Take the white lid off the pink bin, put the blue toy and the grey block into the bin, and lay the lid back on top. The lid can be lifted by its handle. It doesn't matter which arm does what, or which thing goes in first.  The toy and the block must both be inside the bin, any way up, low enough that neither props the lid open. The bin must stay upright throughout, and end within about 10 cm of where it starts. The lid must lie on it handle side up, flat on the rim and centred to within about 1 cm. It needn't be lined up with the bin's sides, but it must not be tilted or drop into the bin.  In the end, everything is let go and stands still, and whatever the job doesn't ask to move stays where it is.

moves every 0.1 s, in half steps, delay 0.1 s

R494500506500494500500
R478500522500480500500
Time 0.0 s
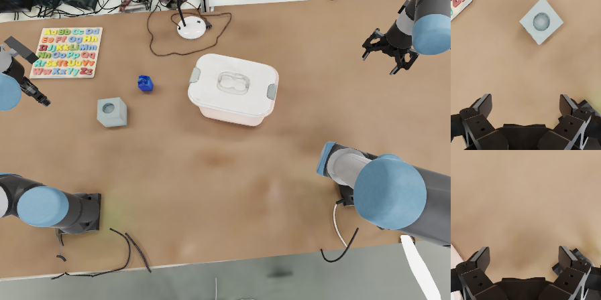C571 R618676377500600497579498439085 L350680353498600499580501440085

R454500543500460500500
R423502565500438500500
R391506579501420503500
R354514588501404503500
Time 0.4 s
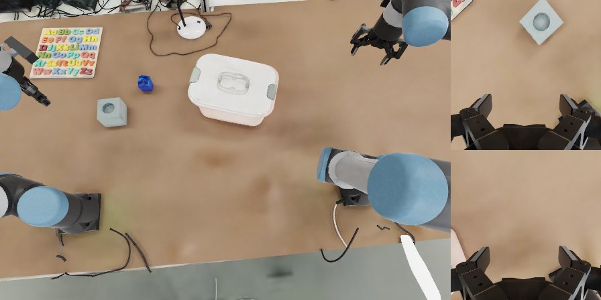C571 R608676385501600498593499463085 L350680353498600499580501440085

R319522585501394503500
R285534573500386500500
R261546550500384500500
R247558524500384500500
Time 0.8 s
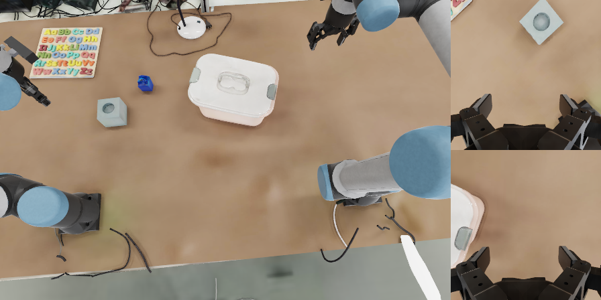C571 R575680400501600499596500528085 L350680353498600499580501440085

R240566494499388502500
R251570468499396502500
R273570448499408502500
R309564440500422500500
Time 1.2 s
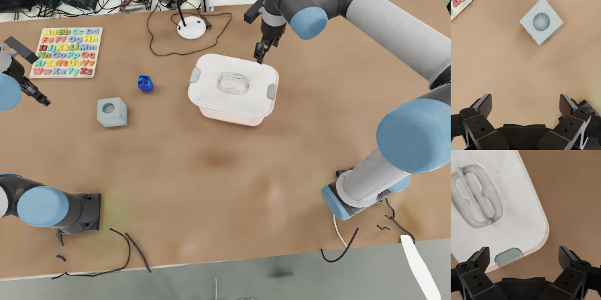C571 R529692399500600500556500583085 L350680353498600499580501440085

R353552442500440500500
R410534459500462500500
R462518481500484500500
R491508495
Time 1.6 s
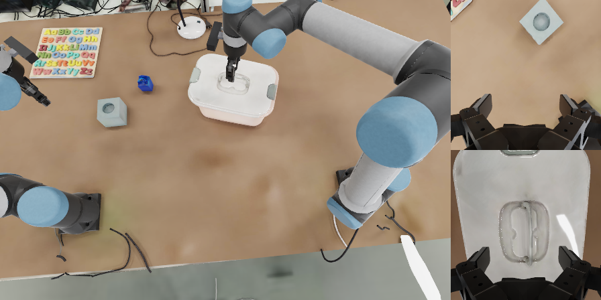C571 R505700390500600500525500597085 L350680353498600499580501440085

R499504497
R501504498
R501504498
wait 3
R503514499500500500465
R502526501499500502465
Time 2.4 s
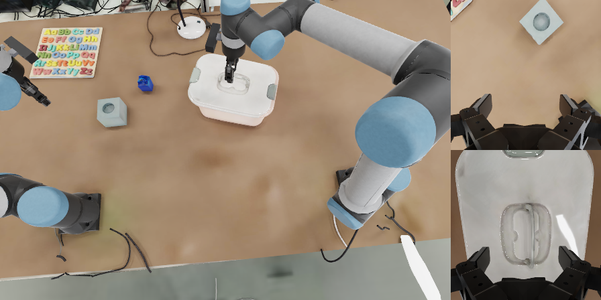C571 R504700389500600500524500597084 L350680353498600499580501440085

R504534501499500502467
R504534501499500502482
R506534502501500503500
R506534502
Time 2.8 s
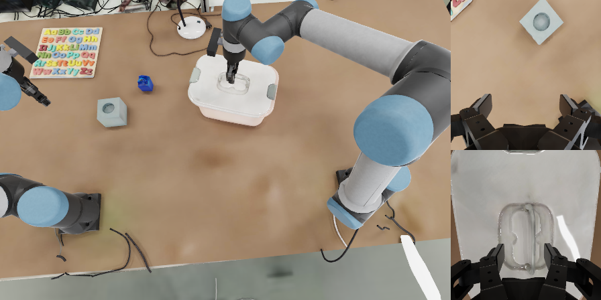C571 R505706390499600500524500597050 L350680353498600499580501440085

R505534504501498504500
R504534501
R504526501
R502514501
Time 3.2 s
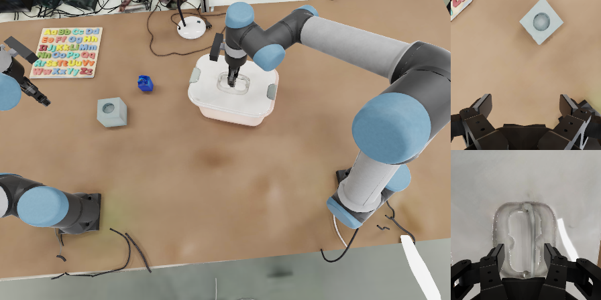C571 R505712390497600501523500597050 L350680353498600499580501440085

R502504501
R502504501
R502506501
R499504502
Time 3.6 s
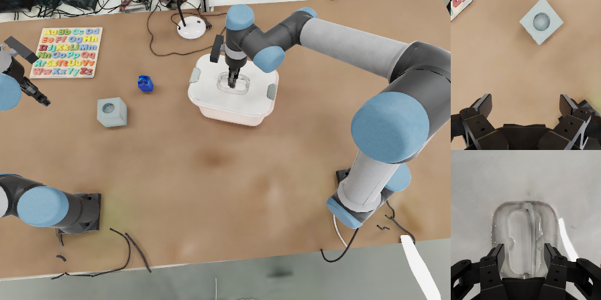C571 R505713390497600501523500597050 L350680353498600499580501440085

hold
R500500500500500500460
R500500500500500500460
R500498500500500500460
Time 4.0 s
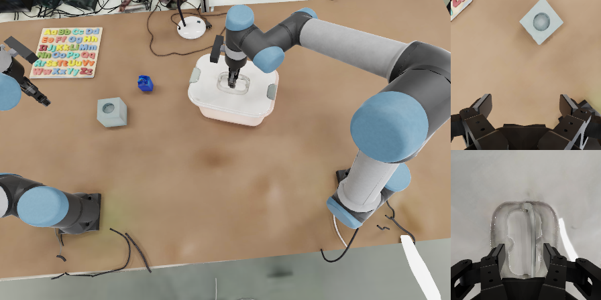C571 R505713390497600501523500597048 L350680353498600499580501440085

R500498500500500500467
R500496500500500500482
R500496500500500500493
R500496500500500500495
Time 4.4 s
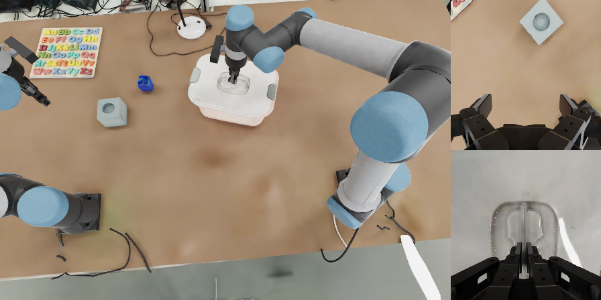C571 R505713390497600500523500597005 L350680353498600499580501440085

R499496502501500503495
R499484502501500503495
R500472500
R500464500
R500464500
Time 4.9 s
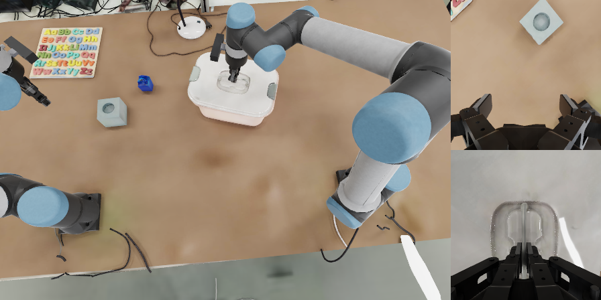C571 R505711390496600500523500597005 L350680353498600499580501440085

R499462502
R499462502
R499462502
R500462500
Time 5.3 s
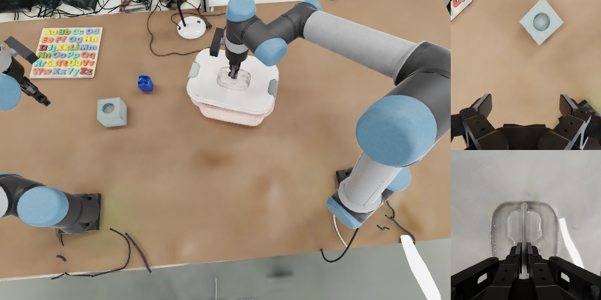C571 R505705390496600500523500597005 L350680353498600499580501440085

R500470500
R499480502
R499492502
R499494502
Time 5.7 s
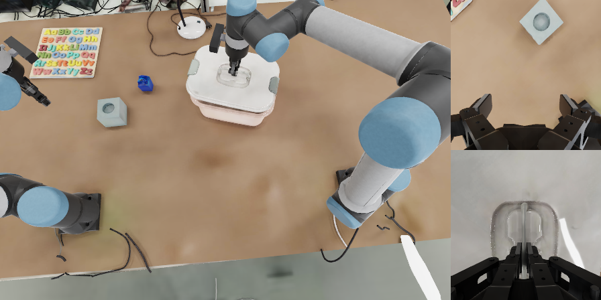C571 R505701390496600500523500597005 L350680353498600499580501440085

R500496500
R500496500
R500496500
hold
R513498517500504500495
R551496562499516497495
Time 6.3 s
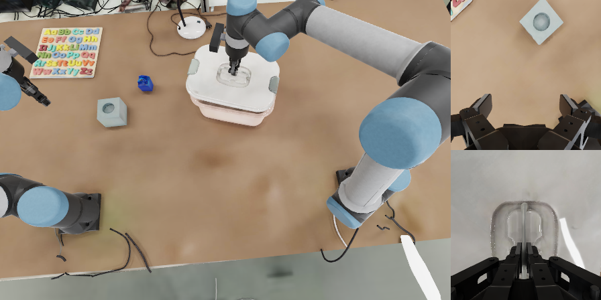C571 R506701390496600501523500597005 L350680353498600499580501440085

R608494617499530497495
R669494663499544497495
R718496679499552497495
R749494675499558496495
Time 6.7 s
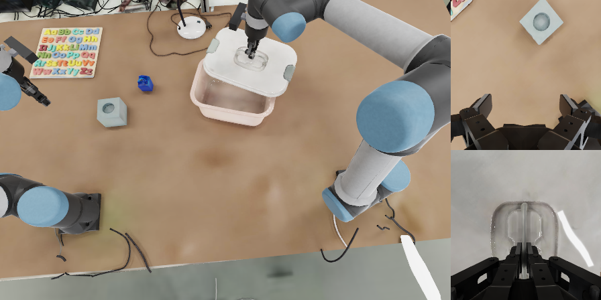C571 R527699411497600501542501591005 L350680353498600499580501440085

R760492649499556496495
R745494617499552497495
R705496580496542499495
R634498546498528499495
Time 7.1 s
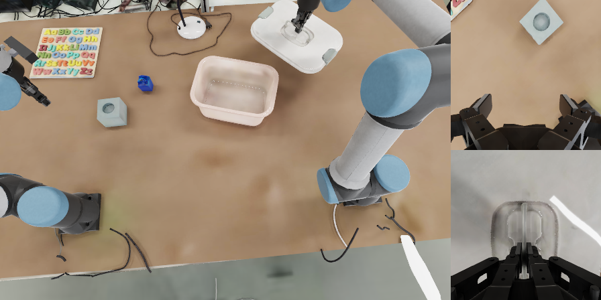C571 R571698437499600500570500572005 L350680353498600499580501440085

R561500519498512499495
R515502505
hold
hold
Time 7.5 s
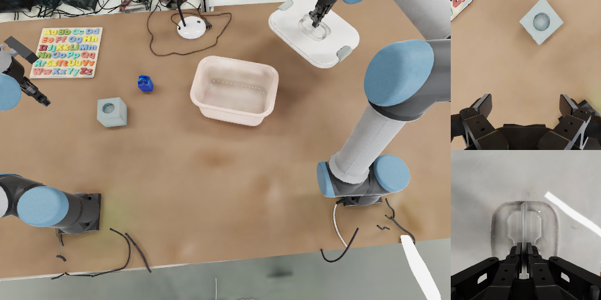C571 R584697441499600500576501565005 L350680353498600499580501440085

R500504500
R500504500
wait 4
L508512507500506500500
L531544527500524500500
L561588550501546498500
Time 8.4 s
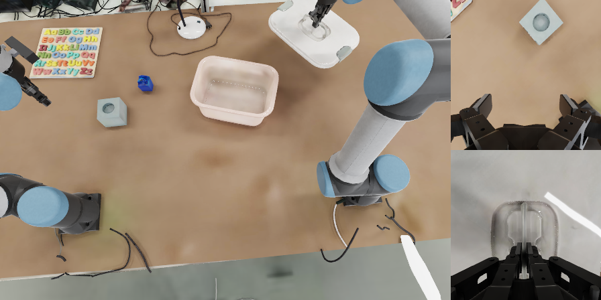C571 R584698441500600500576501565005 L351682354498600499579501438085

L587628561501568498500
L600650553499580497500
L604658537499584497500
L593646519499578497500
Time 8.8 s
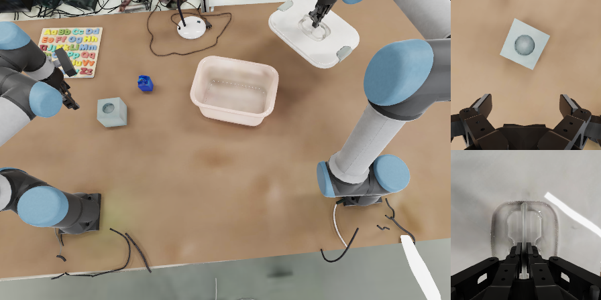C571 R584698441500600499576501565005 L366703364499600500547500412085

L573620504501564498500
L546578496501542498500
L521538494500518500500
L506512496
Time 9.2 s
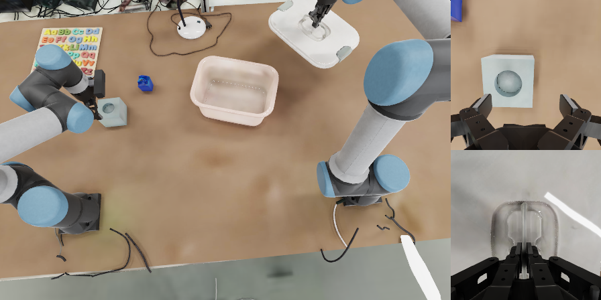C571 R584698441500600499576501565005 L378722365501600501513500401085

L501504496
L499504497
L499504497
hold
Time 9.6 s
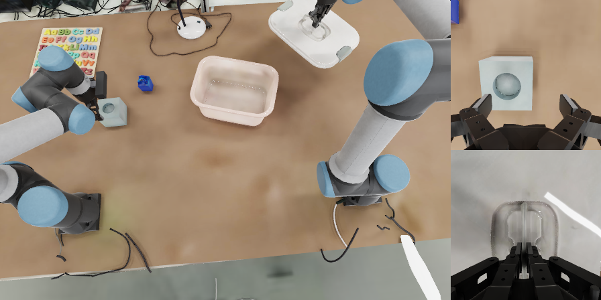C571 R584698441500600499576501565005 L379723365501600500512500401085

hold
hold
L500512500500500500467
L500524500500500500467
L499534502500500500467
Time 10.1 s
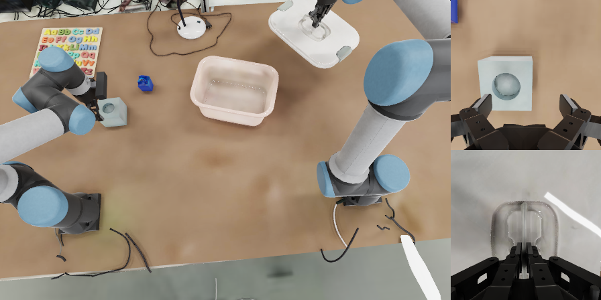C571 R584698441500600499576501565005 L379725365500600500512500401078

L499534502500500500482
L499534502
L498534499
L498534499
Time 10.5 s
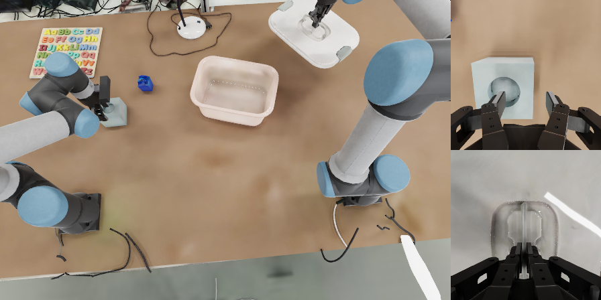C571 R584698441500600499576501565005 L379731365501600500512500401052

L498534499
L497524501
L497514501
L497506501
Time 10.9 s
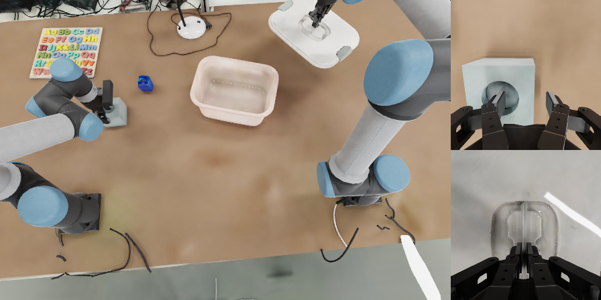C571 R584698441500600499576501565005 L379736365500600500512500401052

L498504499
hold
L498500499500500500460
L500500500500500500460
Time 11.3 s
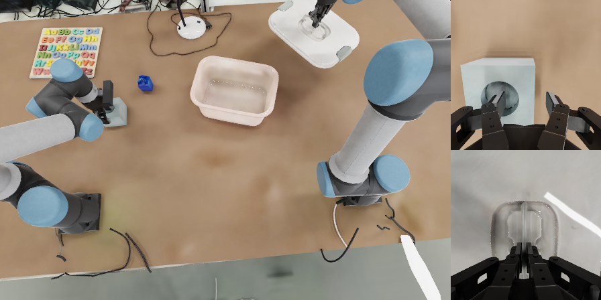C571 R584698441500600499576501565005 L379736365500600500512500401052

L500500500500500500460
L500498500500500500463
L500498500500500500476
L500498500500500500476
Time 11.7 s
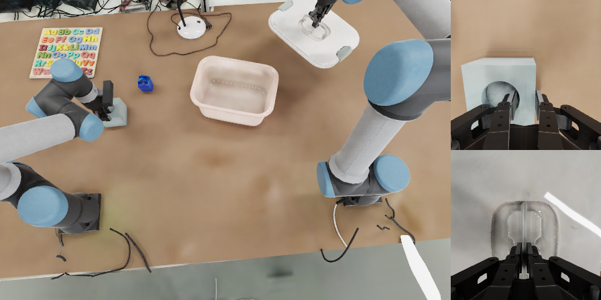C571 R584698441500600499576501565005 L379736365500600500512500401024

L499498502500500500476
hold
L499486502
L502474501
L501464503
L503462503
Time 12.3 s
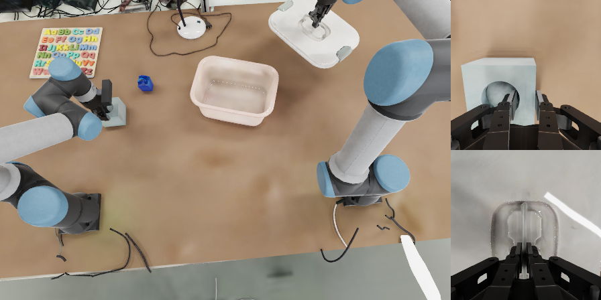C571 R584698441500600499576501565005 L378734365500600500512500401024

L503462505
L503462503
L503462505
L503460505
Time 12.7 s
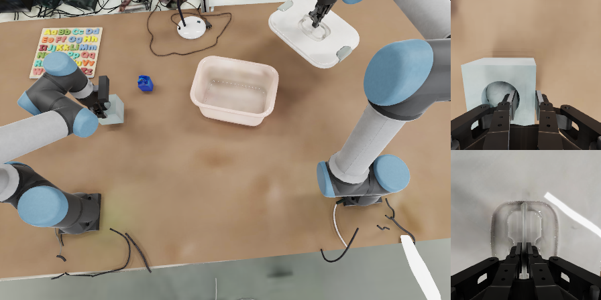C571 R584698441500600499576501565005 L378728365500600500512500401024

L503470505
L503470503
L503468503
L504460506
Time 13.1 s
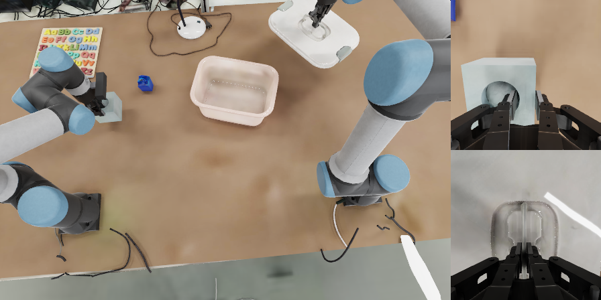C571 R584698441500600499576501565005 L378723364500600500512500401024

L504460506
L503460505
L503460503
L503462503
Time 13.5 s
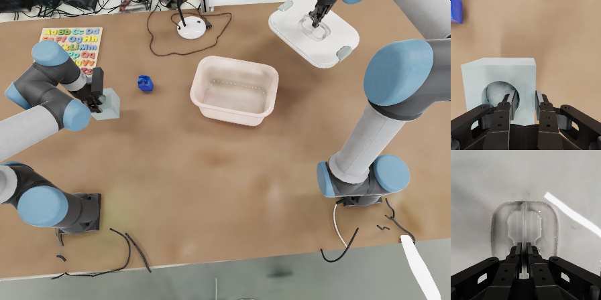C571 R584698441500600499576501565005 L378717365500600500512500401024

L503462503
L503468505
L503480505
L503490505
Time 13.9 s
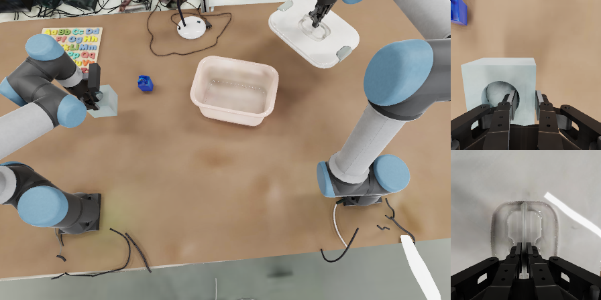C571 R584698441500600499576501565005 L378712365500600500512500401024

L503494503
L503494503
L503494503
L501496503
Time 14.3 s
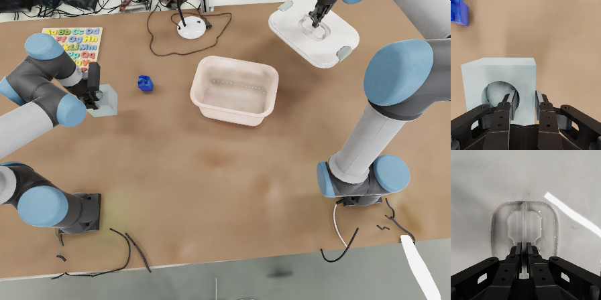C571 R584698441500600499576501565005 L378711365500600500512500401024

hold
L508496507
L530486518500504500490
L563474538500506500490
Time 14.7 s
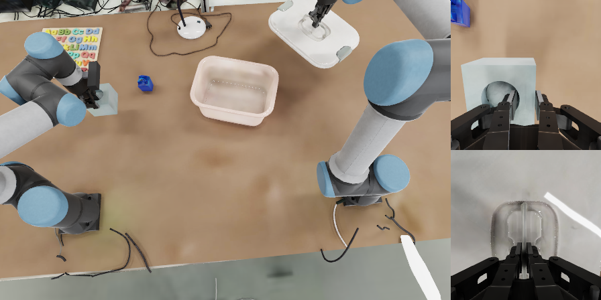C571 R584698441500600499576501565005 L379711366500600500512500401024

L601462557500510500490
L636456572500512500490
L667452575500514500490
L695454572500514500490
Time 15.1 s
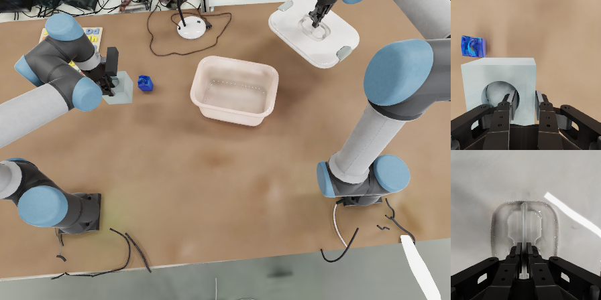C571 R584698441500600499576501565005 L398703376501600500506500400024

L717458563500516500490
L737466549500518500490
L749474532499518502490
L752484511499518502490
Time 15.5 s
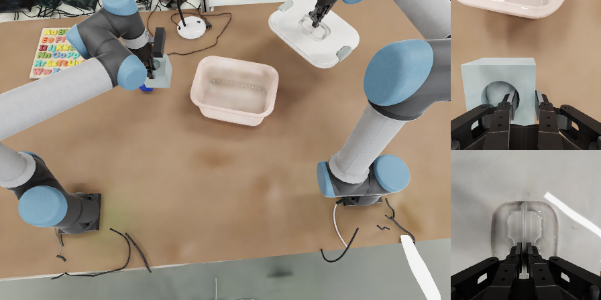C571 R584698441500600499576501565005 L438695387501600501495501400024

L746494490499516502490
L733502473500516500490
L712510460500514500490
L684516455500514500490
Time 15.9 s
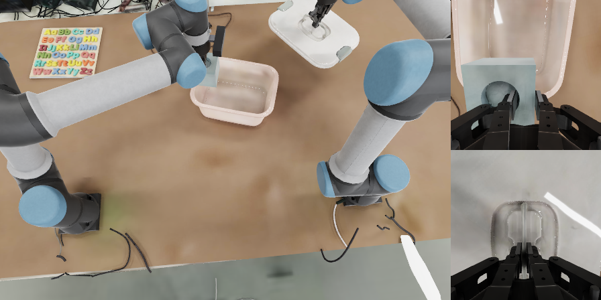C571 R584698441500600499576501565005 L482693385501600501485501401024

L649518453497510501490
L611516459497508501490
L568514473
L530510485
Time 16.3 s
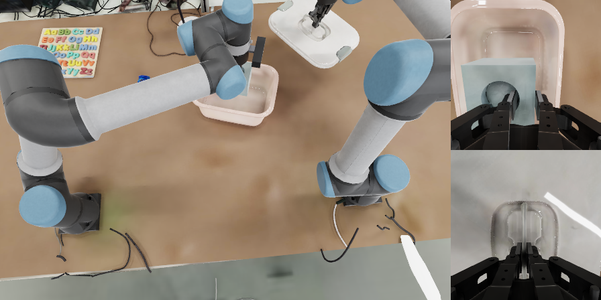C571 R584698441500600499576501565005 L507695378501600500479500402024

L508508494
L501506498
L501506498
L501506498
L501504498
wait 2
L512546508
L535642527
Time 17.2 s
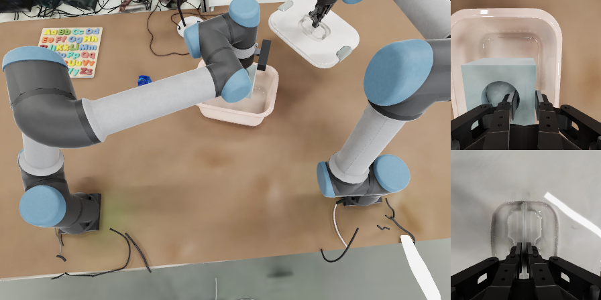C571 R584698441500600499576501565005 L510697377501600500478500402024

L548730539
L537718534
L513622517
L500536506
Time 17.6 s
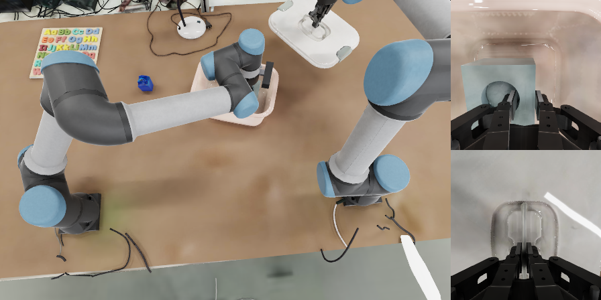C571 R584698441500600499576501565005 L517727382501600500478500402024

L495504503
L495502503
L496502501
L496502501
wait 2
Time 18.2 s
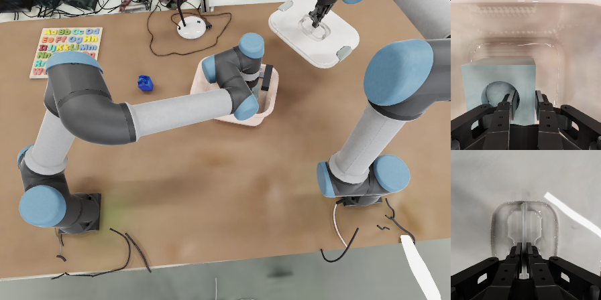C571 R584698441500600499576501565005 L517732382500600500478500402024

L499508502
L500518500
L500518500
L500514500
L500506500500500500520
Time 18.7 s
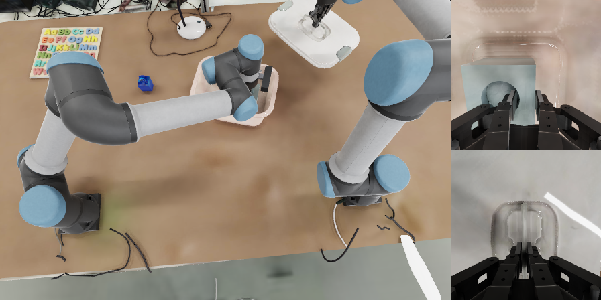C571 R584698441500600499576501565005 L517734383501600500478500402024

L500506500500500500520
L500504500500500500520
L500502500500500500514
L500490500
